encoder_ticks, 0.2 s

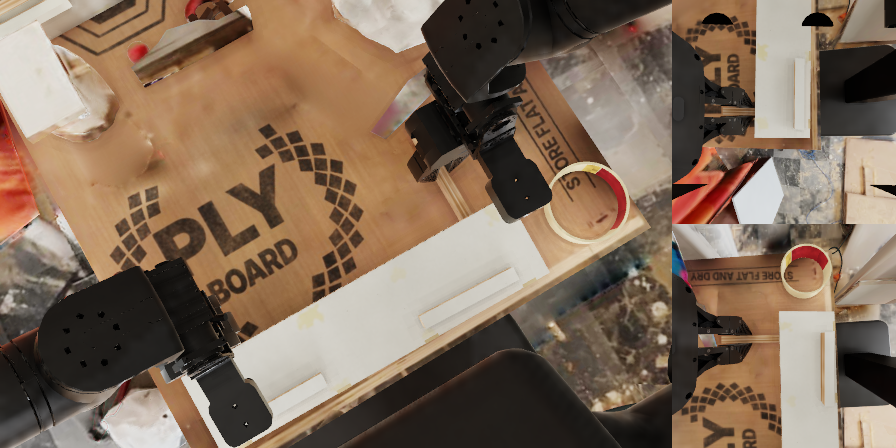R joints 54 -141 -21 -119 12 -18 39, 316 -211 21, -3 0 -100, 3 100 0, 15. L joints -103 45 -126 -131 -18 -1 -67, 276 124 32, 6 0 -100, 3 100 0, 15. Camera 169 19 1006, 15 -9 -99, -51 -86 0
2659,442,1812,690,2182,1845,2489,15,874,2558,615,556,1840,2036,1290,15

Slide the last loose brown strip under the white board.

2647,457,1824,643,2190,1877,2500,0,874,2558,615,556,1840,2036,1290,0
